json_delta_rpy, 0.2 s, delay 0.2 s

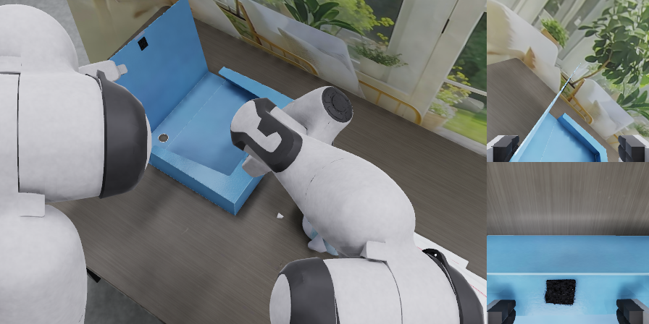R 598 269 71, -1 51 -86, -100 -3 0, 78. L 472 565 228, 92 -12 -36, 18 -70 69, 78. Camera 94 -21 958, 43 29 -86, 56 -83 0

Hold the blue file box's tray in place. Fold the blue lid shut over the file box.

{"left": {"position": {"x": 2.0, "y": -22.8, "z": 5.6}, "rotation": {"roll": -2.1, "pitch": 4.0, "yaw": 0.1}}}
